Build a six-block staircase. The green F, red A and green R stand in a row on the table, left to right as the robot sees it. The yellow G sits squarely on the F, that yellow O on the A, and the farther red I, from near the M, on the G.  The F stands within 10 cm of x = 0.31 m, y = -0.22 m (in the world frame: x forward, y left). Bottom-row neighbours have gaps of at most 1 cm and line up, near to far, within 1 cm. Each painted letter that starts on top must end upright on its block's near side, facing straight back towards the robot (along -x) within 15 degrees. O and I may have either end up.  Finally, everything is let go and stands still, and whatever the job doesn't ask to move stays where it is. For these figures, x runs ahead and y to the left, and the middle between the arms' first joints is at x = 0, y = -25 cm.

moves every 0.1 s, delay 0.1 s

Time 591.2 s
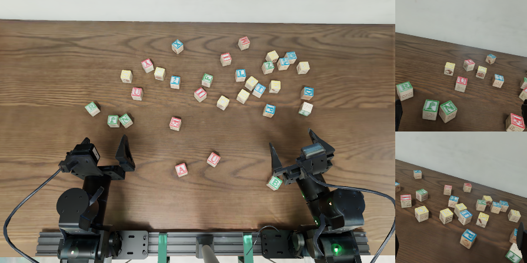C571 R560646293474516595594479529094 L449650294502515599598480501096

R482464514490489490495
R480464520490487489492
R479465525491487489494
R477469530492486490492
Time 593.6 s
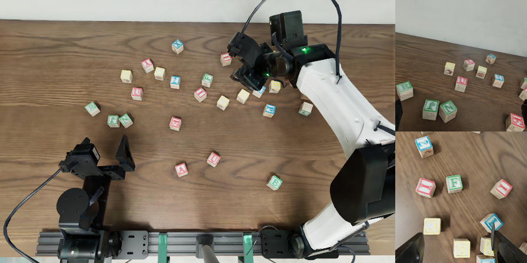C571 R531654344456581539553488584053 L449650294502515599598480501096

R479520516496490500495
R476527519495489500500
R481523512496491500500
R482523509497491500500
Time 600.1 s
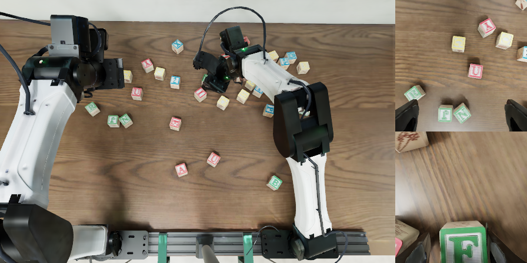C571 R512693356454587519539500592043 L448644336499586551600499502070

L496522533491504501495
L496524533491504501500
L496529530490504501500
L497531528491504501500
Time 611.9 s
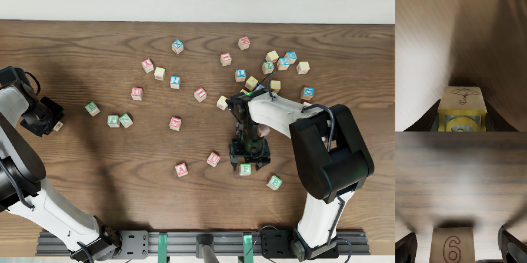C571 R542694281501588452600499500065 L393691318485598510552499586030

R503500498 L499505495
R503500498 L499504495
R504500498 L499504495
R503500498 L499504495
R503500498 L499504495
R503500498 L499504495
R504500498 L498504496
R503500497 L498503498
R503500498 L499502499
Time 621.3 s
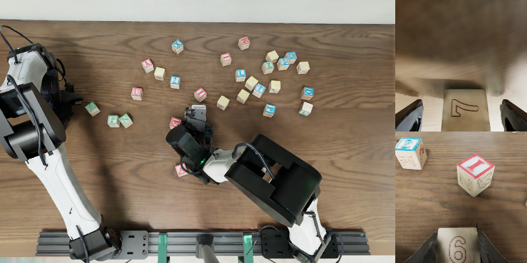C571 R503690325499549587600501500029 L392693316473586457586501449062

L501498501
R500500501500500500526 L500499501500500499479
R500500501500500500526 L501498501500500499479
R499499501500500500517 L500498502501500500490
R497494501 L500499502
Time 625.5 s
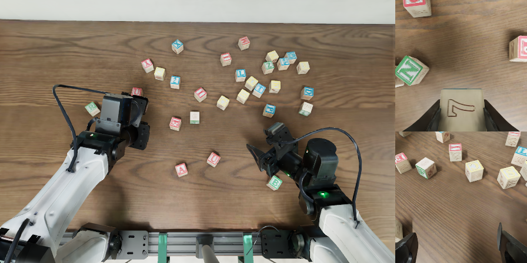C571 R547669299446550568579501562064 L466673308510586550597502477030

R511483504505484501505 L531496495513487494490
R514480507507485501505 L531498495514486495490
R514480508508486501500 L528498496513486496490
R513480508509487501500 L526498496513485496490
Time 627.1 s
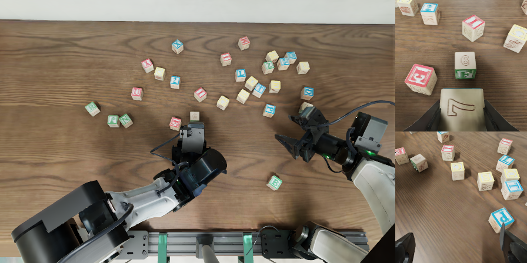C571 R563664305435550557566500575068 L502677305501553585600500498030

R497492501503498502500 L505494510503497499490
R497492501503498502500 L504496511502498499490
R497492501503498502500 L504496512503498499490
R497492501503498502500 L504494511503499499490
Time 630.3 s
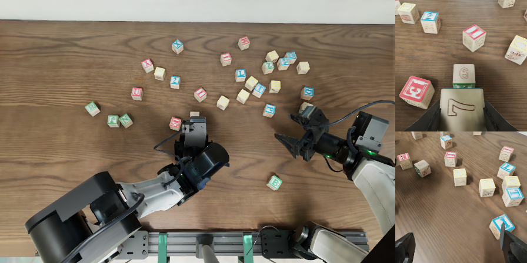C571 R562662306432547557564500577068 L503676310499551586600500501030

L504505529
L506506526499503500490
L507507519499504500490
L507508514498504500490
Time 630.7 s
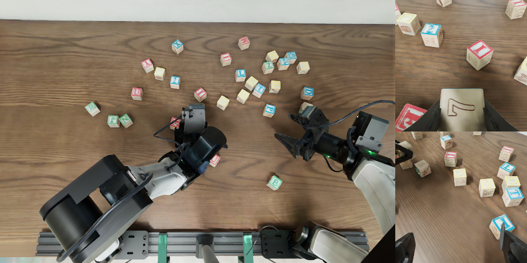C571 R562662306432547557564500577068 L502677320497550587600501503030

L506509511498504500490
L506509510499504499490
L506508507499504499490
L506509504499503499490
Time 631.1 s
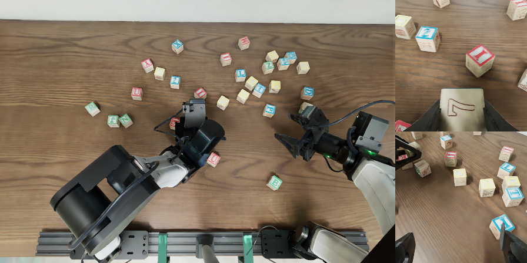C571 R562662306432547557564500577068 L502679324497550587600501502030

L506509503499503499490
L506510502499503499490
L505509502
L505507501
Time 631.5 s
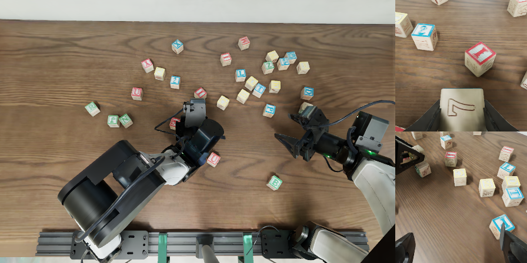C571 R562662306432547557564500577068 L503681325498550587600502502030

L505506501
L505504501
L505504500
L505503500
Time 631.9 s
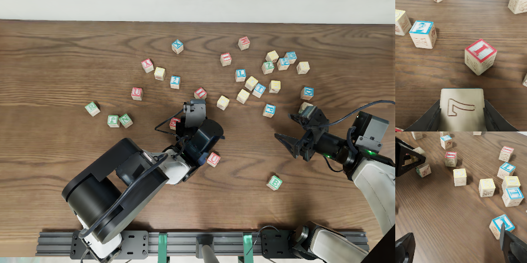C571 R562662306432547557564500577068 L503683325498550586600502501030

L505502500
L505502500
L505502500
L505502500
L505502500
L504502500
L503502500
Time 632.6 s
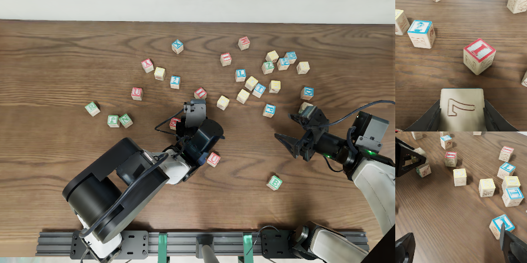C571 R562662306432547557564500577068 L503683325499550586600501501030

L503502500
L503502500
L503502500
L503502500
L503502500
L503501500
L502501500
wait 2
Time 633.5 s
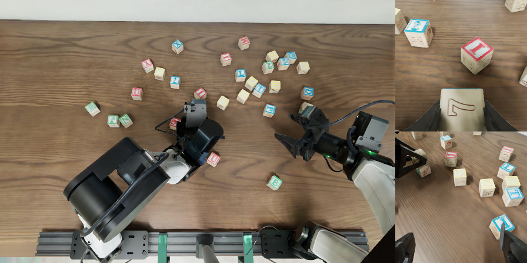C571 R562662306432547557564500577068 L504683325500551586600501500030

hold
L501500500500500499525
L501500500500500499525
L500500500500500500517
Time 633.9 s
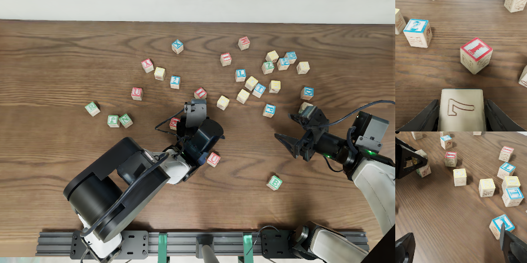C571 R562662306433547557564500577068 L504683325500551586600501500052

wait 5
L500495493
L499490487501499499500
R494504496498501498500 L498483481503499499500
R487507492497502496500 L497474476504499499500
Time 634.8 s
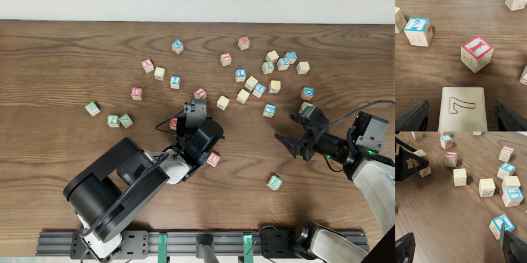C571 R562661306433547557564499577068 L504683325500551586600501500053

R478511487493506494500 L491469473504500500506
R472519482487510494500 L485465473504500501506
R472523482483513493500 L476465476502500501505
R477526484482516492500 L471467479500501500500
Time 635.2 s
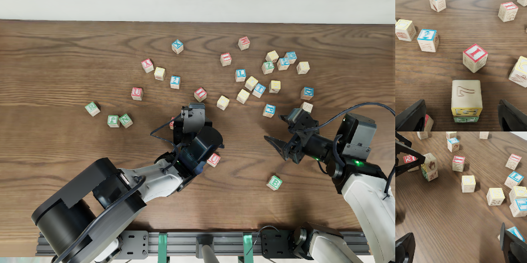C571 R553659303435550557563493577068 L502673318501548587600501498059

R486526487483516493500 L473475484
R489523490485517493500 L470481485499503500500
R487519491486517492500 L466487482497505502500
R488517492487516493500 L468489482496505502500
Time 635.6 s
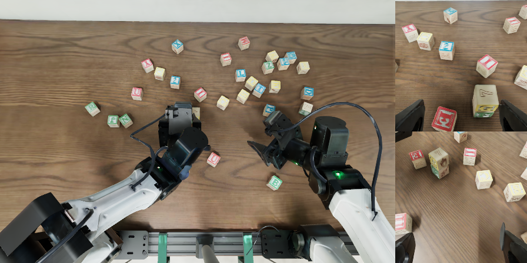C571 R542661299442559556568497574068 L493663314502548588600500498060

R490518493487517492500 L468492482497506501500
R489517495488517491500 L466499480496507501500
R487514496489516491500 L464505479496507502500
R485513497489517490495 L466507479496508502505
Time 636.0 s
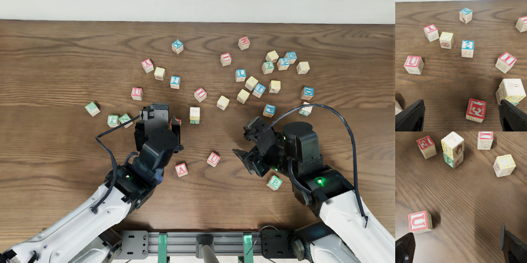C571 R534664294450570551572501569068 L480658310503550587600500496060

R483514495489518490495 L467510478495509502505
R484512497490518490500 L470511478495509502500
R482512496490519490500 L474510479496510501500
R478512495490519489500 L476511480496511501500
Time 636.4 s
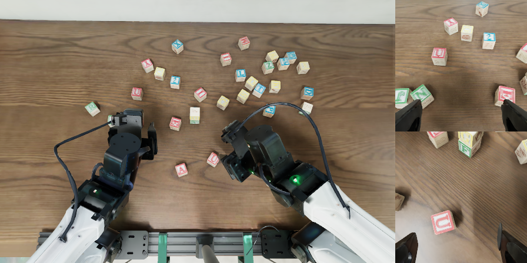C571 R524667290460580545577503564064 L466658306504552585600501495064

R478511495491518490500 L481511481496511501500
R477510495491518491500 L485512482496511501500
R474510494491518491500 L487513483495511500500
R472511493491517491500 L488514483495510500500
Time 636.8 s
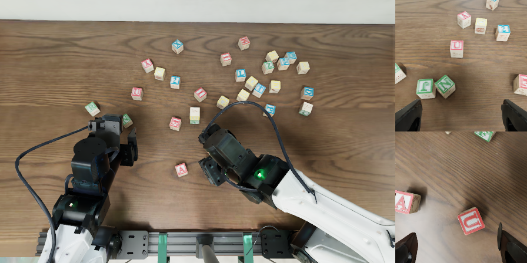C571 R513670285473589537583503555064 L455658302506554584600501492064

R471512492490516492495 L490511485497511500500
R473512492491515493495 L492508487498511500500
R475511492492513494500 L495507488499510499500
R480511493493511494500 L499505490499510499500
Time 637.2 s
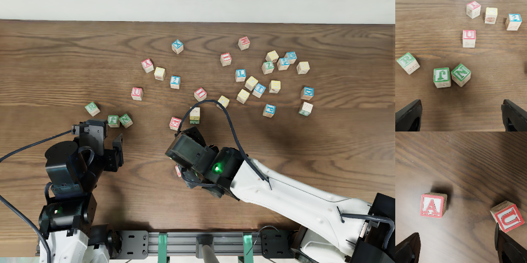C571 R502672281483595527589503546060 L447660299508557582599501490064

R485512495494510494500 L500507491500509499505
R488514497494509495500 L499509492499508499505
R490515497495508495500 L499511492499508499500
R493515497496506495500 L501513492498507499500
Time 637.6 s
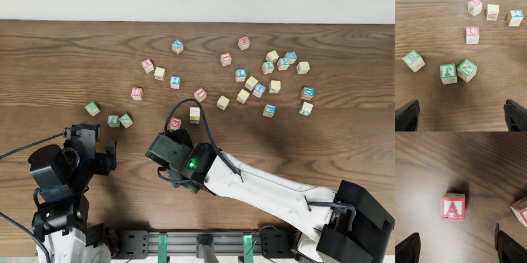C571 R495674280488597520593503537060 L442660297511557582599502486069

R494514497497505495500 L503513492498507498500
R497512497497504495500 L505513492498506498500
R499512498498503496500 L504513493498505498500
R500513499499502496500 L503512494498505498500
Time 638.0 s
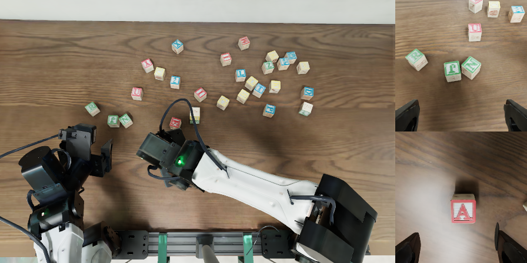C571 R493676279490598517594504534060 L441661296512557581599502483069

R500514500499501496500 L501513494498504498500
R500513500499501496500 L503511495499504498500
R501511500500501496500 L506508496500504498500
R501509501501501496500 L507507496500504498500
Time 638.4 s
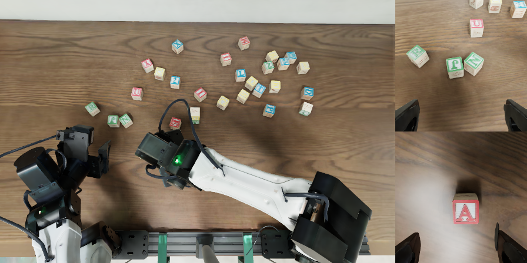C571 R492677279490598516594504534060 L439662296514558581598502482069

R502509501501501496500 L507508495499503498500
R502509501501501496500 L507508495499502498500
R503509500501501496500 L507508495
R503509500501501496500 L507508495499502498500
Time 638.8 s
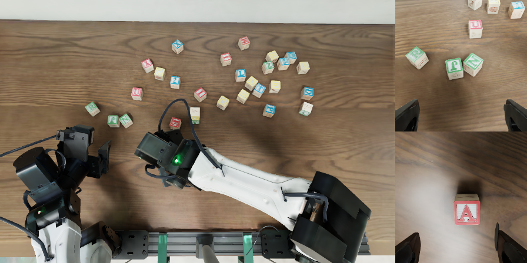C571 R492677279490598516594504534060 L439662296514557581598502481069

R503509500501501496500 L506508495499502498500
R503509500501501496500 L507509495499502498500
R503509500501501496500 L507508495499502498500
R503508501501501496500 L507509495499502498500
R503505503501501497500 L507509495498502497500
R502502503 L507509495498502497500
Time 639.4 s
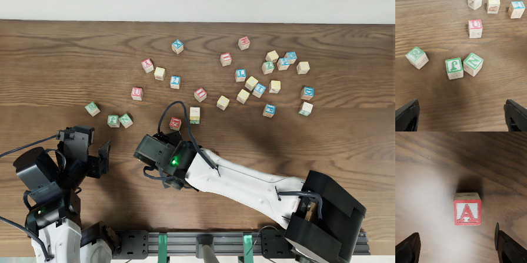C571 R492679278492599515594502533060 L439662296514557581598503481069

R502500503 L506507496499502498500
R502500503 L506507496499502498500
R502500503 L507507495499502498500
R502500503 L506507495499502498500
R503501502 L506507496499502498500
R503501502 L506508496499502498500
R503501502 L507507495499502497500
R503501502 L507507495499502497500
R503501502 L506507495499502498500
R503501502 L506507495
R503501502 L506507496
R503501502 L506507496499501498500
R502501501 L506507495499501497500
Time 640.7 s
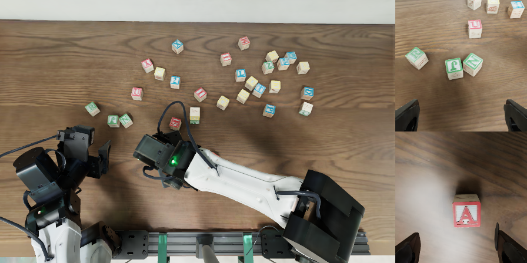C571 R492679279493598516594502533060 L439662296514557581598503481069

L506508495499501497500
L506508495499501497500
R504503503497500498500 L506508495499501497500
R507506505495500496500 L506508495498501497500
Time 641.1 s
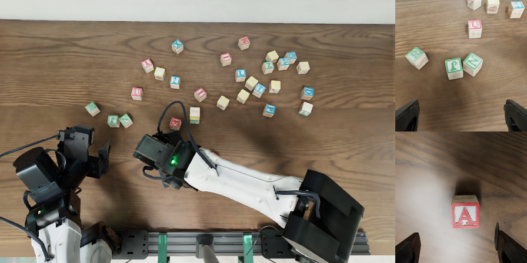C571 R492679279493598516594501533060 L439662296514557581598503481069

R505513505491500496500 L506508495498501497500
R503518505487500497500 L506508496499501497500
R500523504487499498500 L506507496499501498500
R497526503489498500500 L506508495499501497500
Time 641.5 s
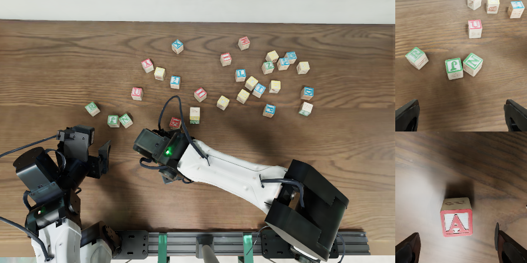C571 R494684280500600509595497531060 L439662296514557581598503481069

R501527498491498500500 L506508495499501497500
R506527494493498500500 L506508495499501497500
R505520495495498501500 L506508495498501497500
R509517493495499499500 L506508495498501497500
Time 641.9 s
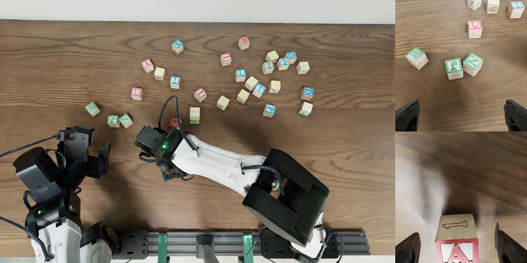C571 R493691281501600503595498532060 L439662296514557581598503481069

R509513494496499499487 L506508495499501497500
R508510495496499499487 L506507495499501498500
R508508495496499499493 L506508495499501497500
R508507496496499499500 L506508495498501497500
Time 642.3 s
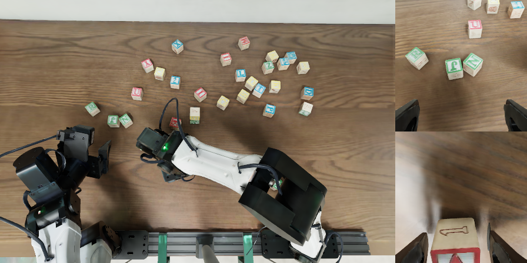C571 R493693281502600502595498532047 L439662296514557581598503481069

R507507496496499500500 L506509495498501497500
R507507496496499500500 L506508495499501497500
R508507496496499499468 L506508495499501497500
R508507496497499499468 L506508495499501497500
R508507496497499499485 L506508495498501497500
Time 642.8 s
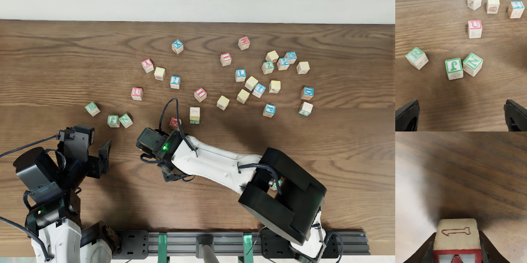C571 R493693281502600502595498532029 L439662296514557581598503481069

R508507496496499499486 L506508495498501497500
R507507496496499500486 L506508495499501497500
R507507496496499500490 L506507495499501497500
R508507496496499499490 L506508495499501497500
R502493499498499502490 L506508495498501497500
R496480501500499505490 L506508495498501497500
R494478503501499506490 L506508495499501497500
R504471501500499505490 L509505501
R514465499499498504490 L512504505498501498500
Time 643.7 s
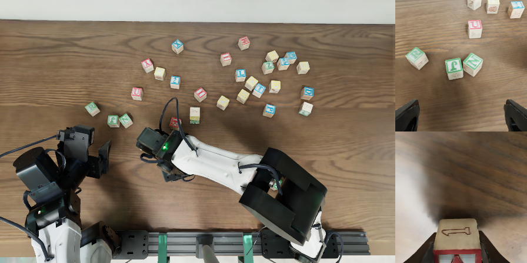C571 R494692280502600501595497532029 L439662296514557581598503480069

R523460501499497504490 L515506512496501498500
R529461502500496504490 L514507517494499499500
R532468500499495503490 L510504518494498499500
R536476499499494502490 L510502524494496500494
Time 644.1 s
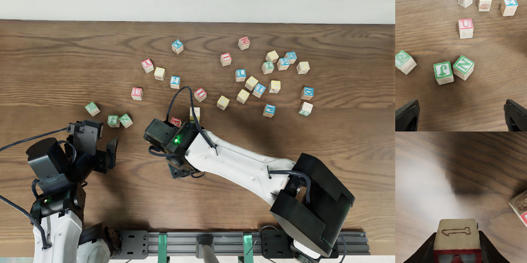C571 R501680281501600502594498533029 L444665301518562576597501477069

R541482499499494502490 L513502530493496501494
R542485499498494501490 L514502531492496501500
R544489500499493502490 L514504531491495502495
R544494501500492503490 L514505533491495502500
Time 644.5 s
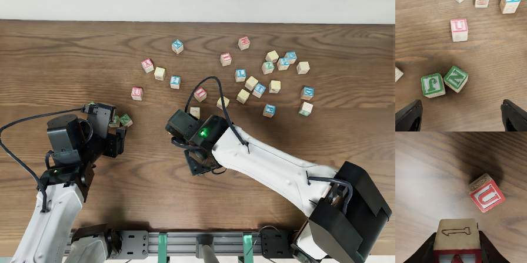C571 R512675282501600502594498535029 L449667309517569571597500476063

R544497500500492503490 L515505533491496502500
R543499500500492503490 L515506532490496502500
R543501500500492502490 L517505532490496502500
R543502499499492502490 L518505532491497502500
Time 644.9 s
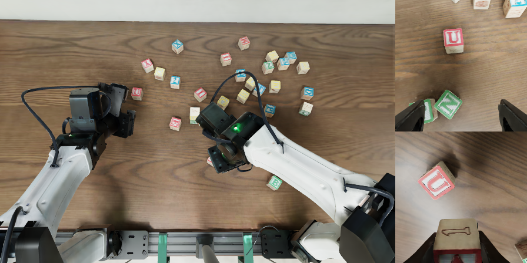C571 R527675284502600502592498538029 L454670321515577562597500477060

R541508499500491502490 L518505532491497502492
R540514499500490502490 L518505532491497502492
R537517498500490502490 L518505531492497502500
R533523496498491502490 L517504529492497502500
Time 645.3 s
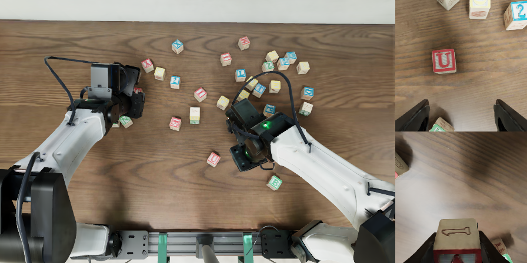C571 R541678285502600502591497541029 L460672333512584553597500477052

R529528495498491501490 L517505527492498502500
R526531493497492501490 L517504526493498502500
R522532491496493501490 L519505528492498502494
R518533490495493501490 L521506531491498503494
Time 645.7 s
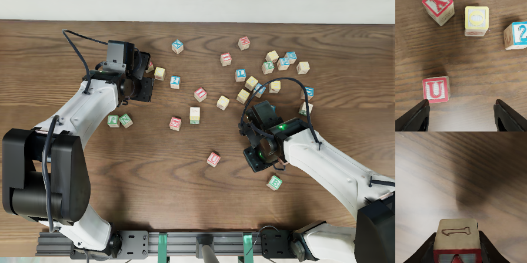C571 R550686287502600503589497545029 L465674343510589545597500478051

R511527489496494501490 L520508532492499502494
R506520489496496501490 L518510530493499502500
R503511490497497502490 L513510525494499502500
R503507491497498502490 L511509522496499501500
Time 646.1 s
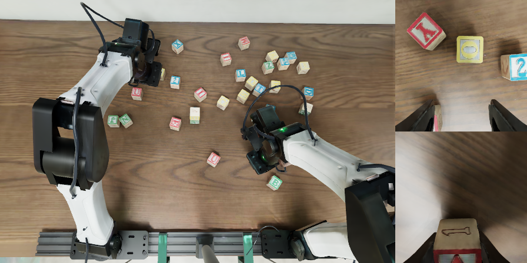C571 R553693287502600502587497548029 L470677354508593536597500478044

R503506490497498502516 L508507513
R503506490497499502516 L507505506
R501502494497499501517 L506503500
R499498498497499500506 L506502498
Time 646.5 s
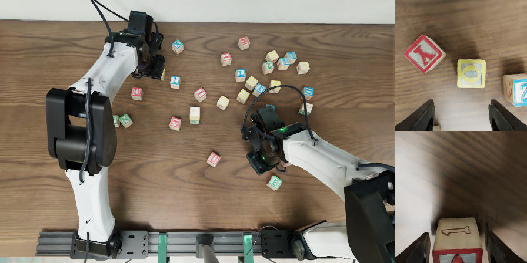C571 R553693287502600501587497549045 L471679359508594534598500478044

R498498500 L506502496
R497495502496499498510 L506503496
R498495500492500496510 L506503496
R498495500488500494511 L505503496
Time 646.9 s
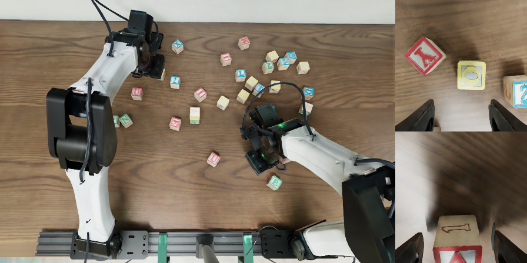C571 R554692286505600496587498549056 L471679360508593535598500478044

R497496501486500492507 L505503496
R497499502484500491500 L506503496
R497501502482500490500 L506503496
R498504502483501491500 L506503496
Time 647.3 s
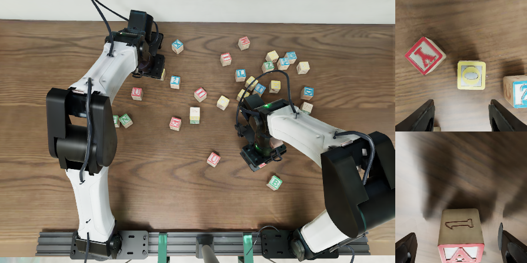C571 R553691286515596476587499550065 L471679360508593535598500478044

R498506502485501492500 L506503496
R498508500489501495500 L505503496
R499509498492501497500 L505502497
R499506497495501498500 L503501498
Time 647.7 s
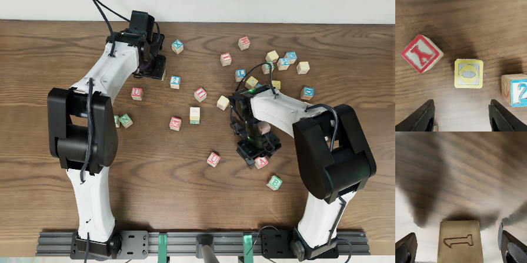C571 R553693286523589460587499550065 L471679359507594534598500478044

R499502497 L502501499
R499500497
R499501497
R499501497 L501501499
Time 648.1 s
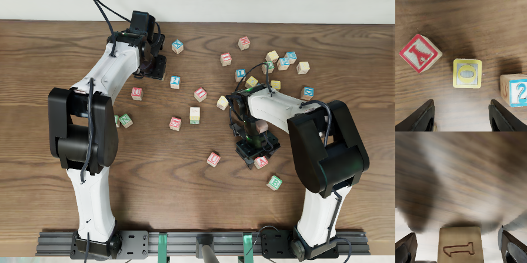C571 R553694286525587458587499549065 L472679359507594533598500478044

R499501497 L502501499
R499501497
R499501497
R499501497
R499501497
R499501497
R500501498
R500501498
R500501498
hold
R500501498
R500501498
R501501498
R501500498
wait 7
R501501499500500500477 L501502502501501500500
R501501499500500500477 L503505505502502500500
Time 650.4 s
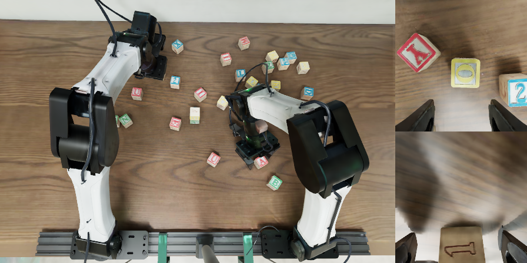C571 R553694286525587457587499549059 L472679359507594533598500478044

R501500499500500500460 L505512507502503500500
R500500499500500500471 L506519508501504499500
R500500500500500501485 L506525508500504499505
R500500500500500501485 L506526509500504499505
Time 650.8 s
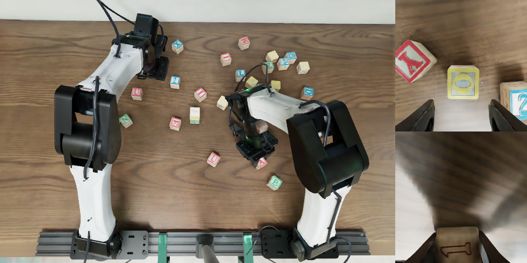C571 R553694286524587457587500549029 L473684361507594534597500478045

R500493502502500501485 L505521509501503499500
R499485504504499502490 L505516509501503499500
R499476504504500502490 L504509507502503499500
R498468505505500502490 L504505506502502499500
